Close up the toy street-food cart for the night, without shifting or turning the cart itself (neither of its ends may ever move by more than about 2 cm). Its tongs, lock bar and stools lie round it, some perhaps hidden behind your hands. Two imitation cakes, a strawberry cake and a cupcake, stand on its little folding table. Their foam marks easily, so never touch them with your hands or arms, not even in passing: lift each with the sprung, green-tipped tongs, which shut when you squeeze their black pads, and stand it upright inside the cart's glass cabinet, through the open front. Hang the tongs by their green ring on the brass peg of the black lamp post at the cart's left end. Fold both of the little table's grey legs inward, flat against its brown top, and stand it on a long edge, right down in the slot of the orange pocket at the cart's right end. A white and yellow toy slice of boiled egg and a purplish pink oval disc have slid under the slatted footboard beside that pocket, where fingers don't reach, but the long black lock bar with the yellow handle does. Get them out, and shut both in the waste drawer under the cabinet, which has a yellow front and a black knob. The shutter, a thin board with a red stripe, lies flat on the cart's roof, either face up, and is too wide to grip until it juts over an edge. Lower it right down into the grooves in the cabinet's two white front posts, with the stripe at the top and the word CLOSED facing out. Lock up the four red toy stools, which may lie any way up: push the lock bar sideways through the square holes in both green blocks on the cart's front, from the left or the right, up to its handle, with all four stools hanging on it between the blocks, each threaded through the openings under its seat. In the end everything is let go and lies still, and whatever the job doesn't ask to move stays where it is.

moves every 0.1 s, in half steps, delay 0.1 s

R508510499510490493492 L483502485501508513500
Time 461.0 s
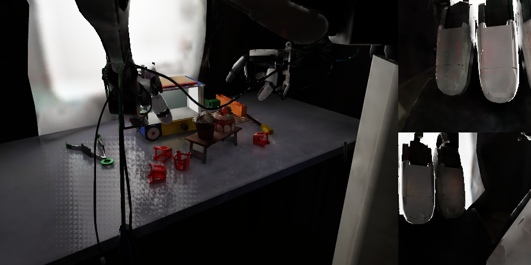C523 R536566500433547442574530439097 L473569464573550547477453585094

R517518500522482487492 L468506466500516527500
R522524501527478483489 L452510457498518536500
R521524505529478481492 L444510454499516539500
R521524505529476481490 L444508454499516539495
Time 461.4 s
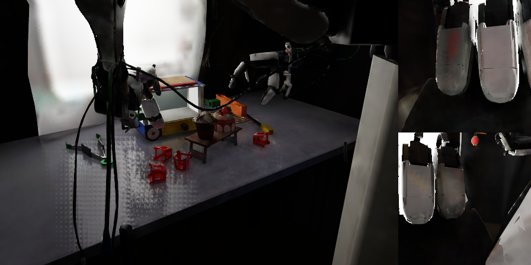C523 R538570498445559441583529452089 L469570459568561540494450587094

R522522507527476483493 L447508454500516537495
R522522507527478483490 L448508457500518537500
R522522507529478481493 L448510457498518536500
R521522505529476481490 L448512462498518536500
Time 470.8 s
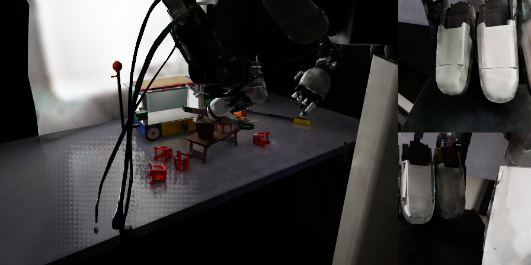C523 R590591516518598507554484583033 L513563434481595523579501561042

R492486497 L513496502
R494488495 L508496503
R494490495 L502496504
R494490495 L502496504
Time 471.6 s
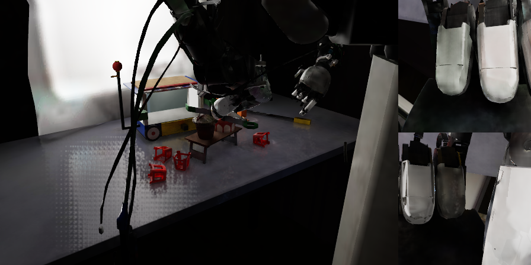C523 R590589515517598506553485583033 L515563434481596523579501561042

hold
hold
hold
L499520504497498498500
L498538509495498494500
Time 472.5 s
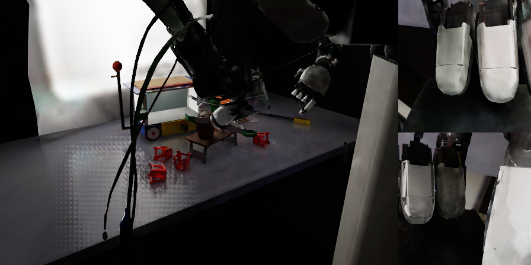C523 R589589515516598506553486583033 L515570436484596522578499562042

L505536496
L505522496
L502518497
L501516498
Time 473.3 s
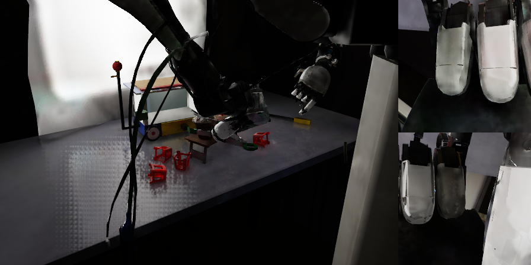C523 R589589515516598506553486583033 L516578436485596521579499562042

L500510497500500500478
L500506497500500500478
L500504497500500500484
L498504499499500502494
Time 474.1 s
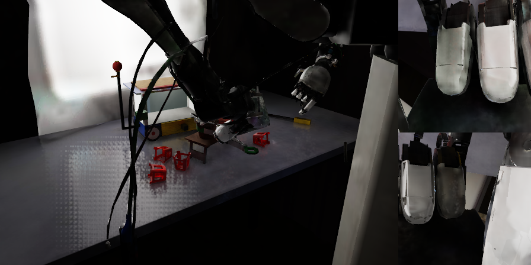C523 R589589515516598506553486583033 L516580436484596521579499562023

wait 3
L500492500
L499484502
L484484515
L468488531502502501500
L454490543
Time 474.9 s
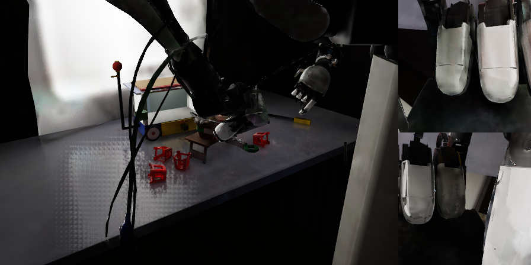C523 R589589515516598506553486583033 L516579437487597519579499561023

L439494549504502505500
L439494549505502504500
L439492552505500506500
L445494549504500505500
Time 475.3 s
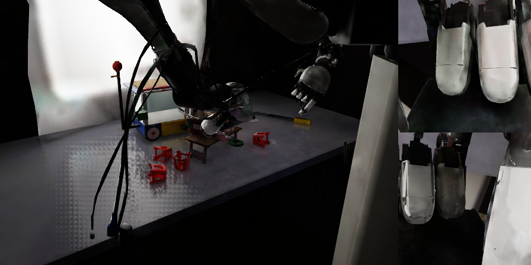C523 R589589515516598506553486583033 L507579444487597519580499559023

L456492542
L464492536506500502500
L479494522
L484496518
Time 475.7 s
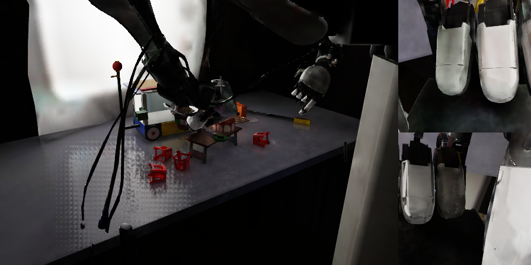C523 R589589515516598506553486583033 L499579450486597520580500560023

L490496517
L489494519502502501500
L487494518
L487494518
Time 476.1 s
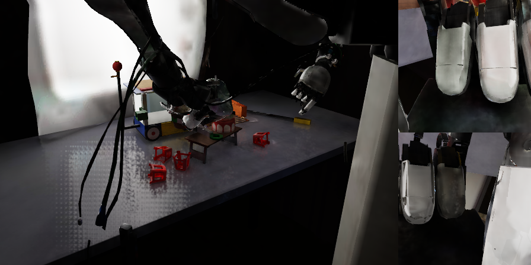C523 R589589515516598506553486583033 L497579453486597520580499559023

L488496516
L488496516
L493496510
L497496508
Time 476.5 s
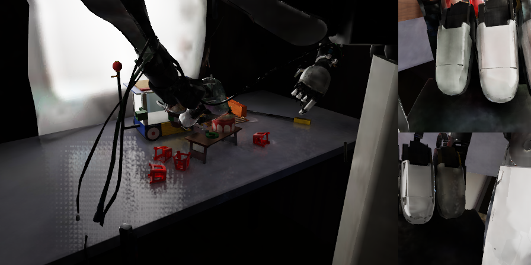C523 R589589515516598506553486583033 L495579455485597520580500559023

L500496503
L502496504
L502496504
L502496504
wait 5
L486502519
L469504539
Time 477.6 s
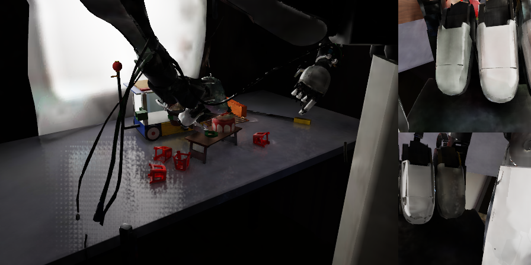C523 R589589515516598506553486583033 L494578456486597521581499559023

L457504555
L456502560
L460500558
L467500555
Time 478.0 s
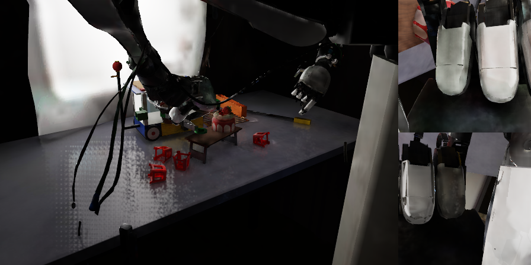C523 R589589515516598506553486583033 L487579464486597520581500559023

L478500536
L483500530
L484500528
L485500531
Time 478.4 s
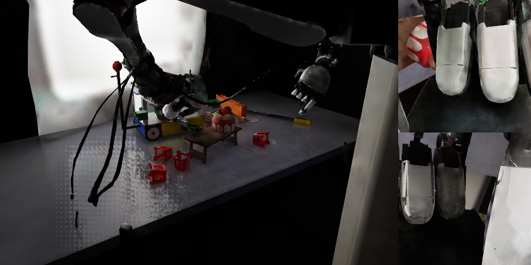C523 R589589515516598506553486583033 L483579471486597521581499559023

L486500522
L490502517
L491502516
L491502516
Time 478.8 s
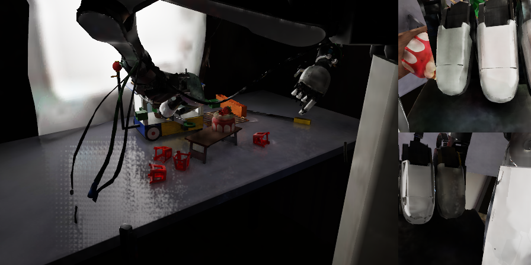C523 R589589515516598506553486583033 L480579475486597521581499559023

L491502516
L493502512
L497506508
L498510503
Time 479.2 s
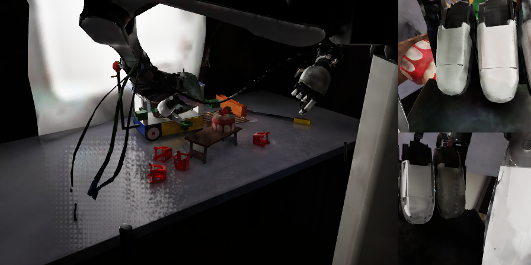C523 R589589515516598506553486583033 L479580477485597521581499559023

L500508500500502500522
L500508497500500500522
L498504499498500499515
L500506497498500499509
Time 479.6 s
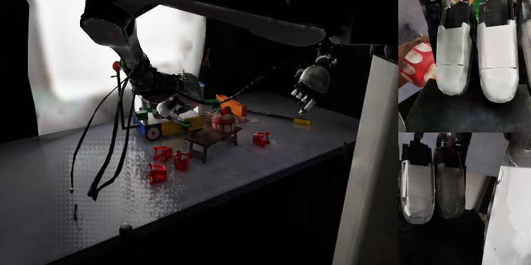C523 R589589515516598506553486583033 L479580478486596523581499558032

L498504499500500500506
L500504497
L498504496
hold
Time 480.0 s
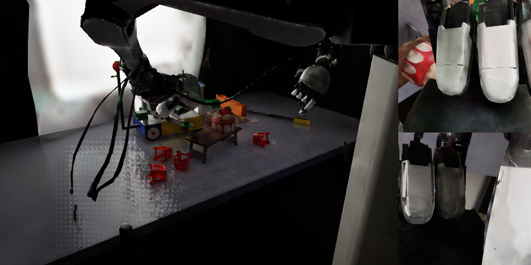C523 R589589515516598506553486583033 L479580478486596523581499558037

hold
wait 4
R494502488492516494500 L506498492
R488504476485530489500 L513496482
R481506469484534491500 L526494465
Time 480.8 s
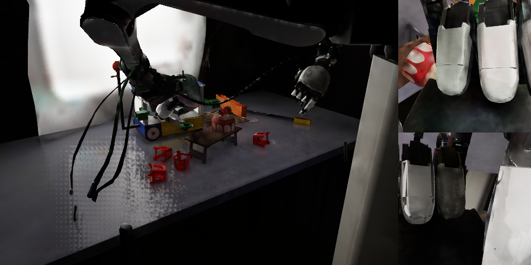C523 R589589514520598501559487580033 L479581477486596522581498558037

R482504467484534491500 L533494452
R483504463481532489500 L537496443
R480502460481532489500 L537498440
R479502457481530489500 L538488438
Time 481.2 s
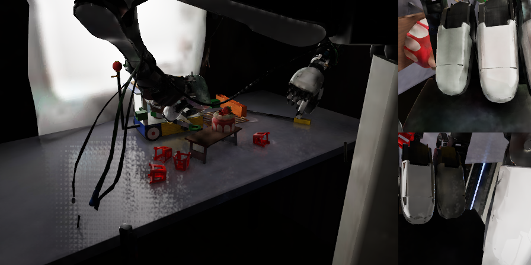C523 R586590507527595483575490565033 L485579470486596523581498558038

R480502456479530487500 L541478438499502502500
R482500460481526489500 L539458447502504507500
R482500464484522491500 L538446456504506508500
R485500467487520491500 L533440462507506508500
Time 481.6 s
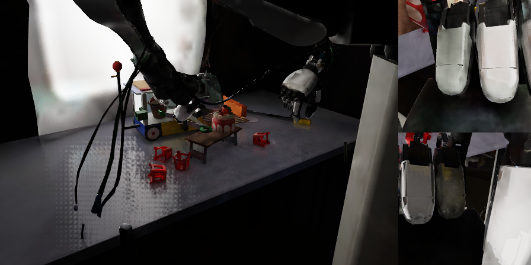C523 R583590499530588464586491551033 L493575460484596524582500557038

R485500467487520491500 L539440467507508508500
R484498464484522491500 L548446468505510506500
R486498468486520492500 L546454474505510506500
R485498467484518491500 L555466479502512501500
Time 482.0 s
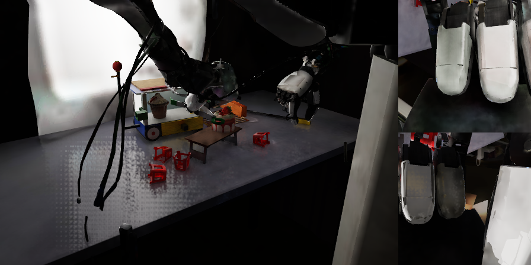C523 R581590492530582451592489539033 L502566454482594528586501551038

R486498465485520489500 L563478482495514496500
R483498465487518491500 L564482487496516495500
R489498477491510496500 L540484497502510497500
R491498486492508497500 L534490498501508498500
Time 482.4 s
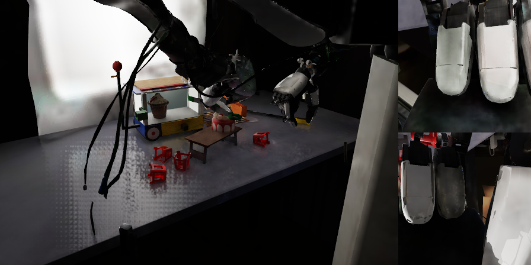C523 R578590486529574439595486528033 L512562450486595527590501543038

R493498485494508495500 L536496494497508498500
R492500484494508495500 L540494497500510497500
R493500485494508495500 L536494499500508497500
R494500488495506496500 L530496497500506497500
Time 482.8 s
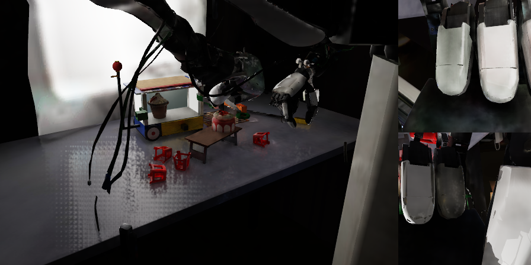C523 R577589483528570434596485524033 L517562449489596525592500540038

R495500489497504498500 L526496499501506498500
R495498489496504499500 L523498499498506499500
R497498490 L521498498
R497500490497504498500 L520494503503506500500
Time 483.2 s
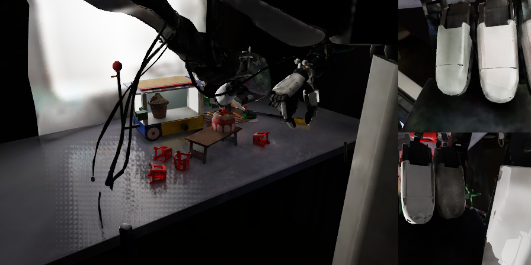C523 R576589482526568432596484521033 L521562448491597524593500537038

R499500492497504498500 L520496500
R498502496 L513496499
L508498499
L504498501
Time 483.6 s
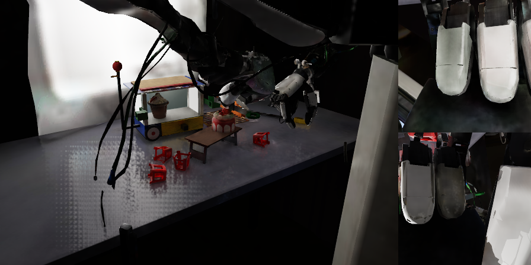C523 R576589481526567430597484520033 L523562448491596525594499535038

L504498501
L504498501
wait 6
L497520500
L497540500497500500500
L499552494494500498500
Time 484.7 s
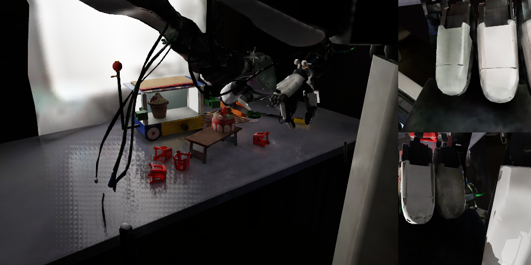C523 R576589481525567430597483519033 L524562449491596527594499534038

L498550496
L501548496
L504548495
L504544495
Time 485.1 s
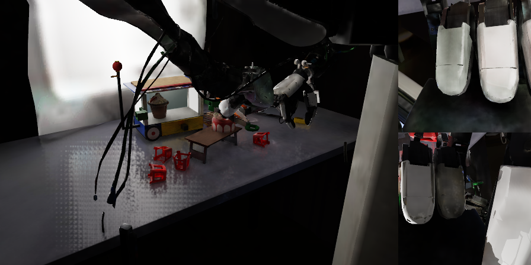C523 R576589481525567430597483519033 L523570449491596527594499535038

L504538495
L504530495
L502520497
L501516498
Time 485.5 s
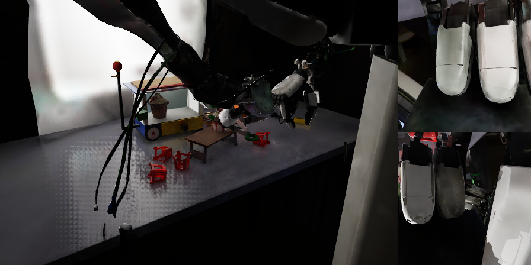C523 R576589481525567430597483519033 L524576449491596526594499534038

L498516499
L498518499
L500520497
L501520498
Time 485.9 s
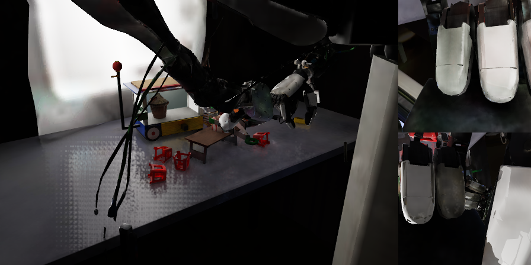C523 R576589481525567430597483519033 L524579449491596526594499534038

L501514498498500499482
L500508497498500499482
L498502499498500499488
L498502499498500499495
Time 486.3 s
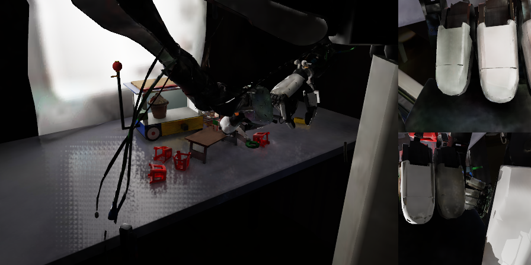C523 R576589481525567430597483519033 L524581448492597525594499534029

hold
hold
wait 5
L500494500
L499486502
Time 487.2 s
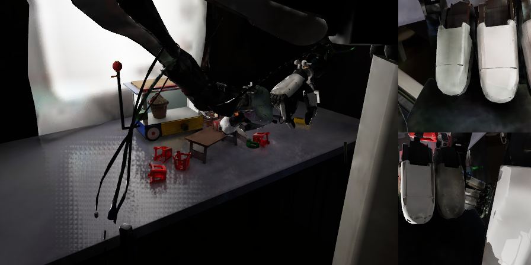C523 R576589481525567430597483519033 L524581448493597524594499534027

L489486515502494501500
L479488529503486502500
L472494539502482501500
L471496543500480500500
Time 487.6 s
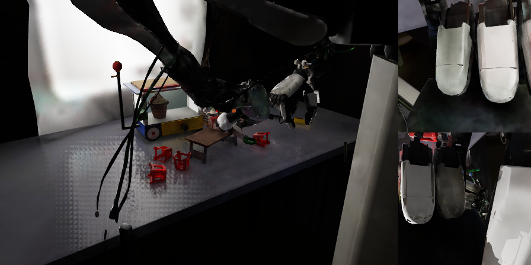C523 R576589481525567430597483519033 L521579451491597524592499540027

L472498544500482500500
L479498539502486501500
L485498534502488501500
L496498519501494498500
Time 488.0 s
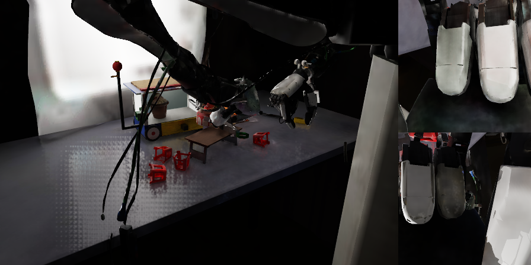C523 R576589481525567430597483519033 L515579458487597522586500551027

L497498515501496498500
L494498515502494501500
L491498518502494501500
L495498516500496500500
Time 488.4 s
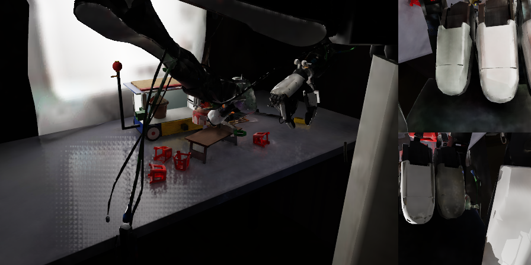C523 R576589481525567430597483519033 L513579461486597521583500555027

L495496516501494498500
L493496517503494500500
L495498514
L498498509
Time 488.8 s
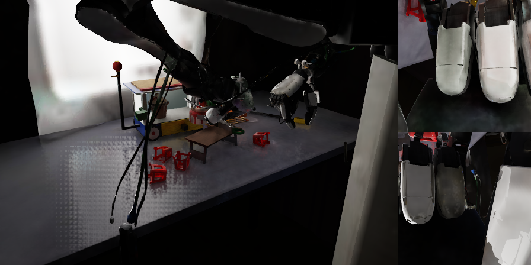C523 R576589481525567430597483519033 L512579463486597521581499558027

L501498506
L502496504
L503496502
L503496502
L503498502
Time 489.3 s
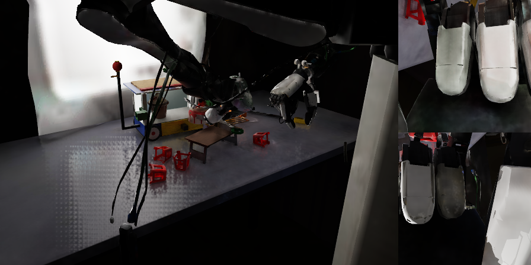C523 R576589481525567430597483519033 L512580464486597521581499559027

hold
hold
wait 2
L485502521
L472504542
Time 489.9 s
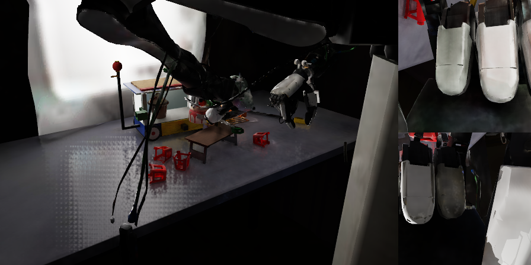C523 R576589481525567430597483519033 L512580465486597521581499558027

L457502558
L455502561
L460500558
L464500553
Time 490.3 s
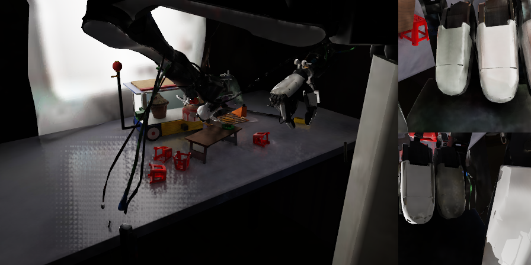C523 R576589481525567430597483519034 L505580473486597520581499558027

L478498536
L480498530
L482500529
L483500530
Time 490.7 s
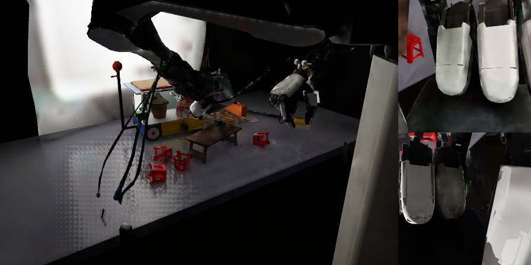C523 R576589481525567430597483519034 L501580480486597521581499558027

L483500523
L489500519
L491502516
L491502516
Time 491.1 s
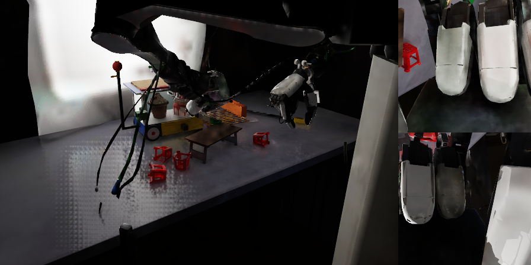C523 R576589481525567430597483519034 L498580484486597521581499558027

L489502515
L492502511
L494506508
L498510503
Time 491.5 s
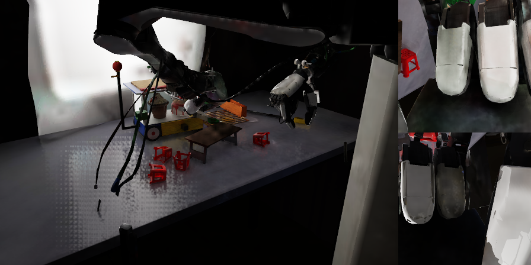C523 R576589481525567430597483519034 L497581486486597522581499558027

L500508500498498499521
L500508497497498500521
L497506498497500500514
L497504498497500500508
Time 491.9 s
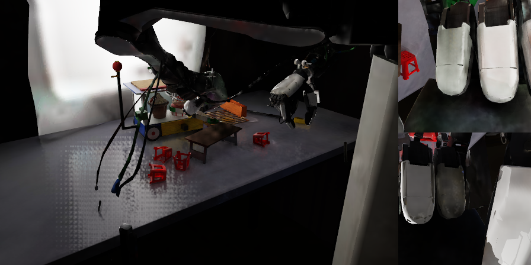C523 R576589481525567430597483519034 L497581487486597522581499558036

L498502499500500500505
hold
L498504499
L500504497
